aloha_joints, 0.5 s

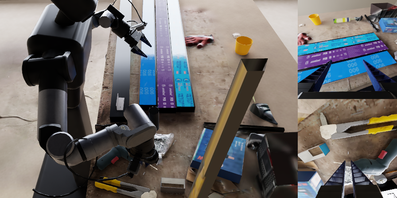R joints -15 -66 10 -112 -67 91 54, 300 -352 71, 1 -1 -100, -91 42 -1, 19. L joints 26 36 27 -142 57 58 97, 340 321 175, 78 -22 -58, -26 -96 1, 103. Camera 301 -974 1044, 2 72 -69, 100 -3 0
[0.450, 0.634, 0.470, -2.471, 0.994, 1.016, 1.698, 1.00, -0.259, -1.147, 0.170, -1.960, -1.162, 1.586, 0.939, 0.18]

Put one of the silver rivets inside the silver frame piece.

[0.450, 0.634, 0.470, -2.471, 0.994, 1.016, 1.698, 1.00, -0.256, -1.091, 0.247, -1.869, -1.100, 1.505, 0.845, 0.18]
